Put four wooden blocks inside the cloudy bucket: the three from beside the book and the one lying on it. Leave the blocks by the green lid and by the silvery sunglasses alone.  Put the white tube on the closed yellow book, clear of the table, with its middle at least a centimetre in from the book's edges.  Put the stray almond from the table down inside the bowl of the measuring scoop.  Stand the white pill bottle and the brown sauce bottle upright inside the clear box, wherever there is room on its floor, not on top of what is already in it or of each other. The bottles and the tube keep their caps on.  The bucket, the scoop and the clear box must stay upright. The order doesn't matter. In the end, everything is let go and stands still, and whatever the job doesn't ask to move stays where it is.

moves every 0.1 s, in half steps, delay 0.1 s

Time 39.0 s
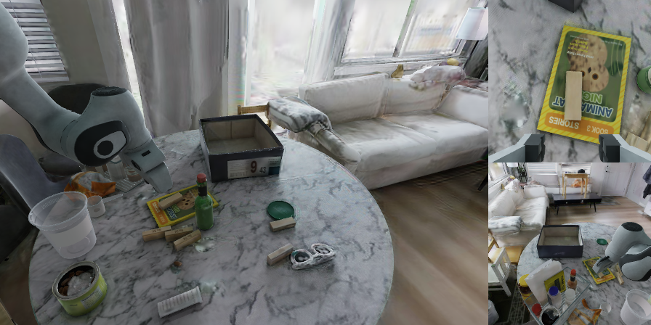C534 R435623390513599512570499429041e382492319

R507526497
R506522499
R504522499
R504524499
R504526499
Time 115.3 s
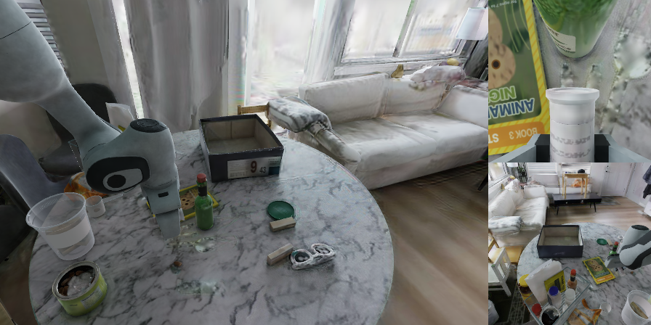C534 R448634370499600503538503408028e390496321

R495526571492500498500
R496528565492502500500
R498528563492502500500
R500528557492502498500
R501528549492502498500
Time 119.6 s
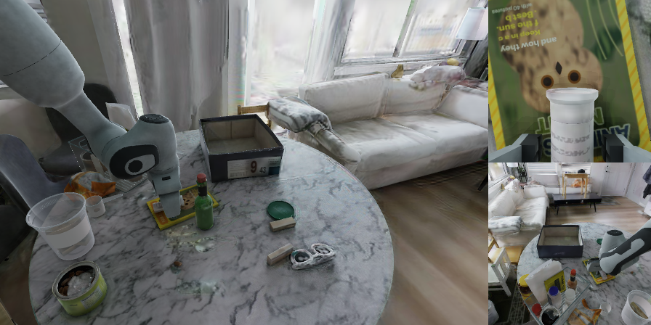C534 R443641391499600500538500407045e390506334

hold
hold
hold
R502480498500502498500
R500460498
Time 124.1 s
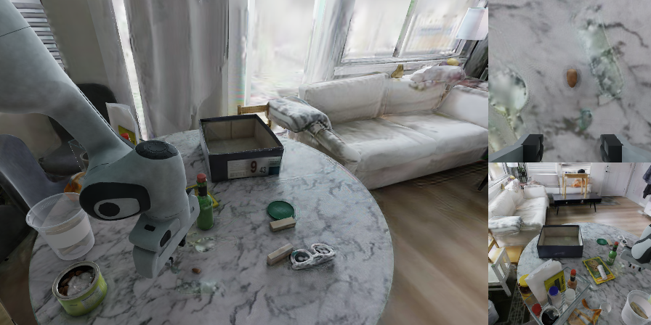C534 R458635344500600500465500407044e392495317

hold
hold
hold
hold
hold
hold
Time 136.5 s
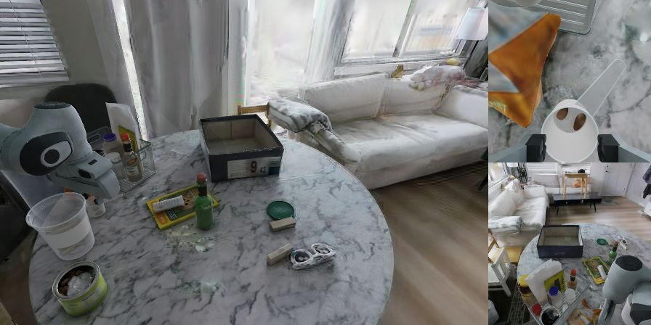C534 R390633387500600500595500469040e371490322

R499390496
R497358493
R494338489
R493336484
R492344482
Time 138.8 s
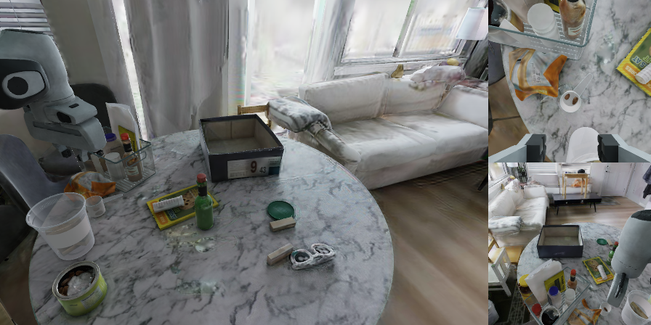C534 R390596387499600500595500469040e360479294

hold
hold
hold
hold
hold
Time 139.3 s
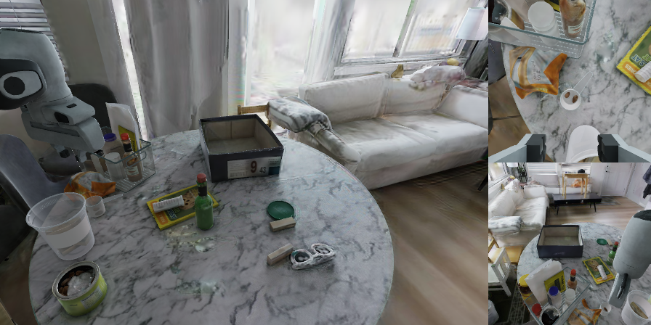C534 R389595386500600500595500469040e360478293

hold
hold
hold
hold
hold
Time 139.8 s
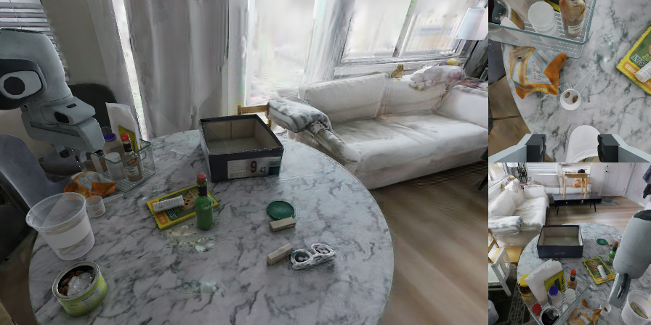C534 R389595386499600500595500469040e360478293

hold
hold
hold
hold
hold
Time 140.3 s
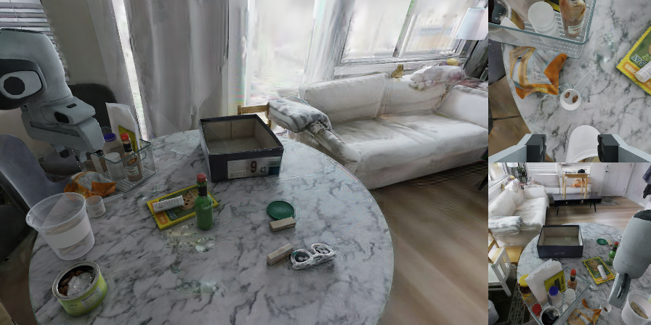C534 R389595386500600500595500469040e360478293

done
